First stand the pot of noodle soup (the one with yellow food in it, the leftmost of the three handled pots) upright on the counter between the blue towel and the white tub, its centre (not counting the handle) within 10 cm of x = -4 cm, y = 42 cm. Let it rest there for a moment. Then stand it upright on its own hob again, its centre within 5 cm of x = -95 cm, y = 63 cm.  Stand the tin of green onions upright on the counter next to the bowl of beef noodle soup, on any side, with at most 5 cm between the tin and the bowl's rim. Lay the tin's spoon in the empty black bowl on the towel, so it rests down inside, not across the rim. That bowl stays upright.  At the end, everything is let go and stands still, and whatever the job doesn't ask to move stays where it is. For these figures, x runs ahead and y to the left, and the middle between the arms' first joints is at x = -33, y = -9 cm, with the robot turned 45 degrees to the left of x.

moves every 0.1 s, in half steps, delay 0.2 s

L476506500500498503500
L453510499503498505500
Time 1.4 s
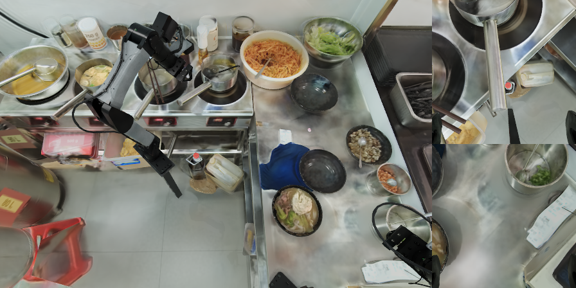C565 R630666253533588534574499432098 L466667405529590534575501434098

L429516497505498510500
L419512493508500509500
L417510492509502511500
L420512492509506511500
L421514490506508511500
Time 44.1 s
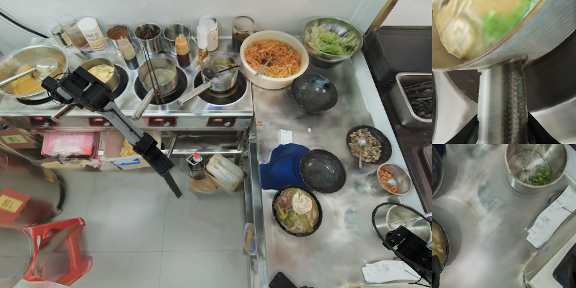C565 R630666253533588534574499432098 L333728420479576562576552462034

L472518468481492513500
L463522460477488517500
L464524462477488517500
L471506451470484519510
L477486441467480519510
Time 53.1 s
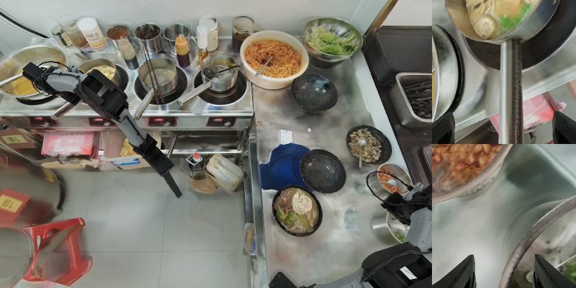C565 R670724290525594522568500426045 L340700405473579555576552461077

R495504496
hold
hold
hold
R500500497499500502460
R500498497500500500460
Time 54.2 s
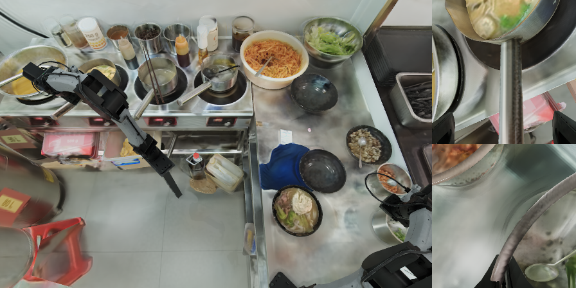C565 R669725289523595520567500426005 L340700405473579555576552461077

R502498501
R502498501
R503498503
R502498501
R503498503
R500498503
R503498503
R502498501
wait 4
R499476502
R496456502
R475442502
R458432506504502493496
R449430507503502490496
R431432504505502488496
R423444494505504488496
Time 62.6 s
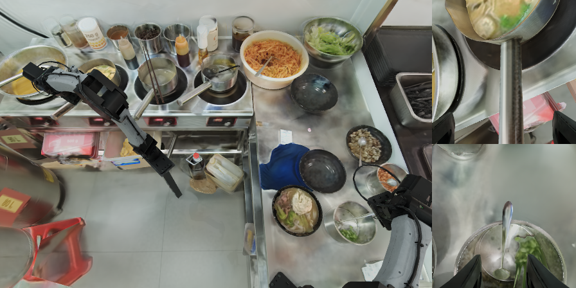C565 R641697282536592513536500407035 L340700405473579555576552461078

R520500499500510497500
R517500499498508499500
R511498499
R506498500
hold
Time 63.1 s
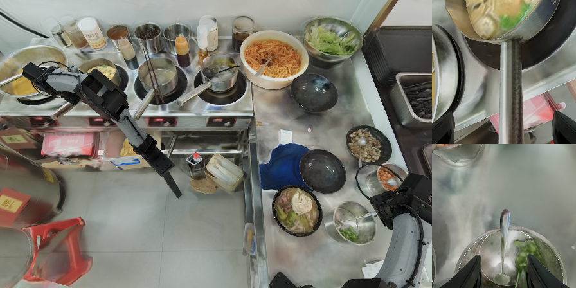C565 R643697282537592512532499405035 L340700405473579555576552461078

hold
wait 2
R509522502502502494500
R519542506503504487500
R521566500500506487500
R513568490496506489500
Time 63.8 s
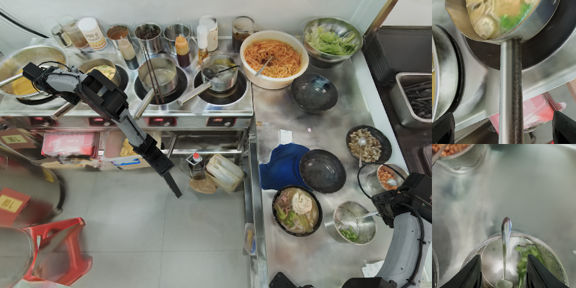C565 R646697284541590514531501405035 L340700405473579555576552461078

R512560489498504490500
R506546487495504493500
R502540486495502496500
R503538490495502496500
R501540490497502497500
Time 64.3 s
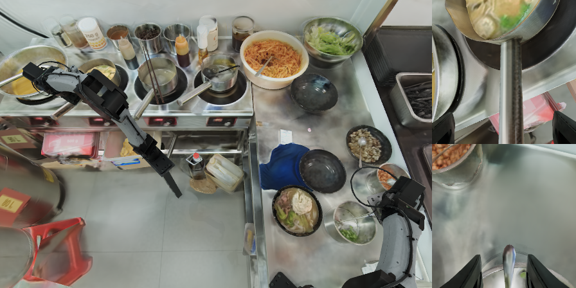C565 R650706285549586515528500404035 L340700405473579555576552461078

R499538489
R499540489496502499500
R499540489
R499540489494502498500
R498538487
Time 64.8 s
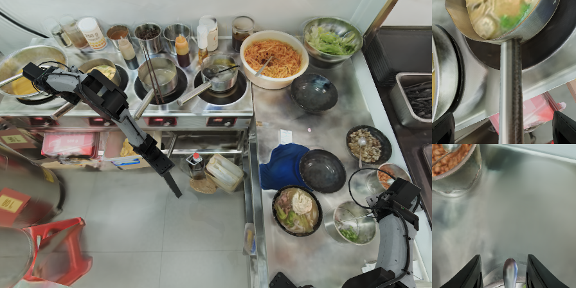C565 R652710286553584515527501404035 L340700405473579555576552461078

R495532488
R492526488
R491522489
R491522489
R494516492
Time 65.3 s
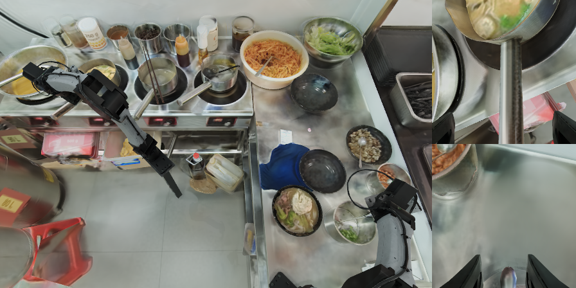C565 R653712286554583514526500403035 L340700405473579555576552461078

R497508497
R497504500
hold
hold
hold
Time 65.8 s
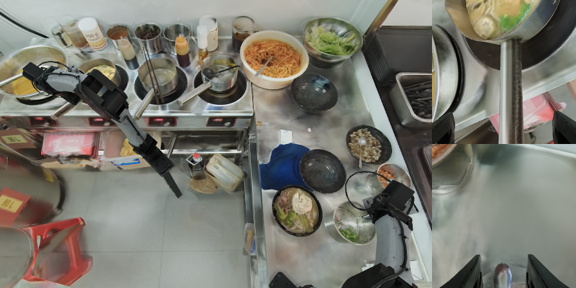C565 R652714284554584513526498403035 L340700405473579555576552461078

hold
R500500500500500500465
R500500500500500500465
R500500500500500500489
R500500500500500500490
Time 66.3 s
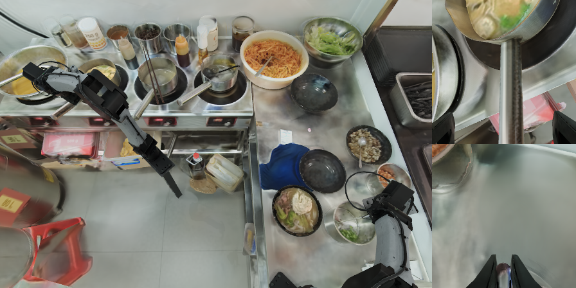C565 R652715284553584513526498403012 L340700405473579555576552461078

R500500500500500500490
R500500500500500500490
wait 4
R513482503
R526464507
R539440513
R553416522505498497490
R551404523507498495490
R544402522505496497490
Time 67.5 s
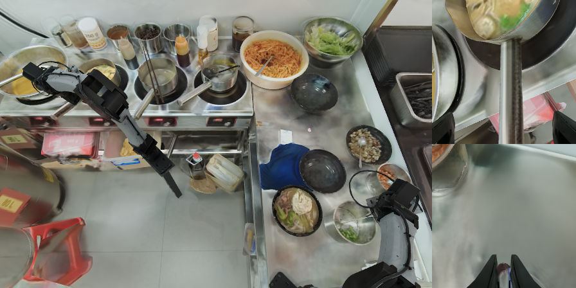C565 R655711284552585510524496403011 L340700405473579555576552461078

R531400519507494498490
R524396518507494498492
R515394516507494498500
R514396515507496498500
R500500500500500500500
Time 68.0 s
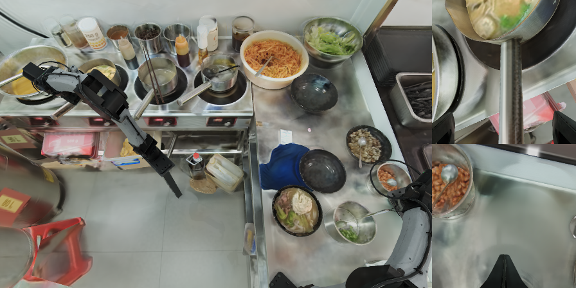C565 R661695285553585509524496403000 L340700405473579555576552461078

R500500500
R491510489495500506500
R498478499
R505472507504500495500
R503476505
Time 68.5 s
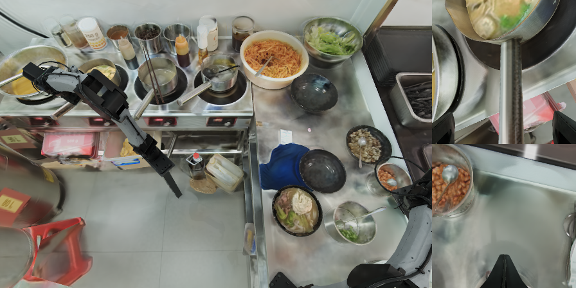C565 R661691285551586508524495403000 L340700405473579555576552461078

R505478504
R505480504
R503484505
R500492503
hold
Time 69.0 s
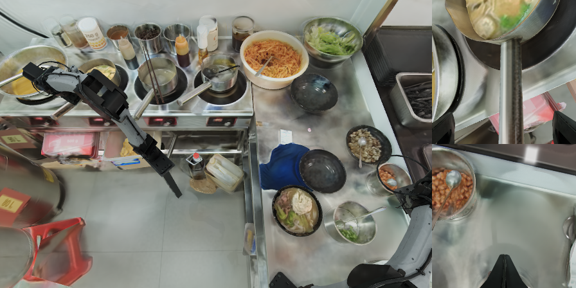C565 R662688286552585509524496403000 L340700405473579555576552461078

hold
hold
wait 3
R484504500503492503514
R469510497503486505510
R451514495502478510520
